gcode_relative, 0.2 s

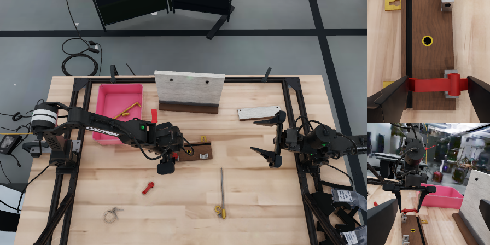R 25 -218 211, 17 98 6, 97 -18 18, 80. L 21 52 58, 8 -43 -90, -100 -6 -6, 55. Camera -305 10 1041, 41 0 -91, 0 -100 -1

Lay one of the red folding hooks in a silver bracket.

T2 G91 G1 X1.3 Y-0.2 Z-2.0 A1.2 B0.7 C0.6 S14.1
